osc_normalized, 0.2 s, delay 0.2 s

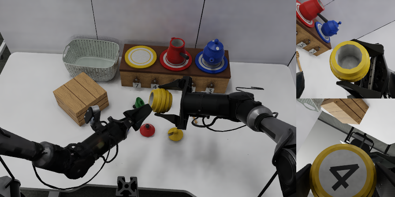R 292 -54 233, 28 89 -37, -87 6 -50, 72. L 241 5 236, 75 -66 -5, -29 -40 87, 99. Camera -205 -59 891, 61 5 -79, 9 -100 0

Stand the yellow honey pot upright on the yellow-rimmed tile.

[0.003, 0.002, 0.004, 0.000, 0.000, 0.000, 0.39, 0.003, 0.001, -0.002, 0.003, -0.006, 0.004, -1.00]
